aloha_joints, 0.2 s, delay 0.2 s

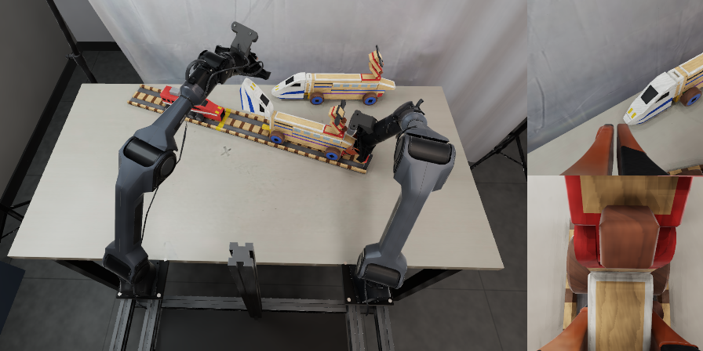R joints -22 122 -78 37 58 -108, 412 -294 56, 17 47 -86, 94 -33 0, 31. L joints -30 124 -123 4 38 4, 553 15 276, 76 -34 -55, -49 -86 -14, 2. Camera -192 -49 903, 50 3 -86, 3 -100 -2
[-0.523, 2.166, -2.148, 0.063, 0.666, 0.069, 0.02, -0.391, 2.127, -1.368, 0.651, 1.007, -1.880, 0.31]

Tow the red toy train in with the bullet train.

[-0.578, 2.149, -2.101, 0.000, 0.765, 0.124, 0.02, -0.391, 2.127, -1.368, 0.651, 1.007, -1.881, 0.17]
